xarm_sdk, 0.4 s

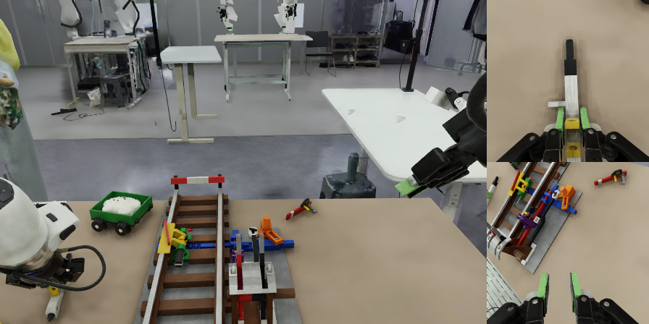R 442 -317 240, 21 65 -73, 57 -69 -45, 25. L 443 353 19, 47 12 -87, 24 -97 0, 17. Camera -108 -34 557, 90 1 -43, 1 -100 -1
right.set_servo_cartesian([442.4, -317.5, 240.4, -148.4, -31.0, 21.8])
right.set_gripper_position(254)
left.set_servo_cartesian([443.4, 353.4, 18.5, -179.7, -29.3, 13.9])
left.set_gripper_position(170)

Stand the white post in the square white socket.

right.set_servo_cartesian([442.5, -317.6, 240.5, -148.4, -31.0, 21.9])
right.set_gripper_position(247)
left.set_servo_cartesian([444.1, 340.6, 55.3, -183.0, -27.9, 17.5])
left.set_gripper_position(0)
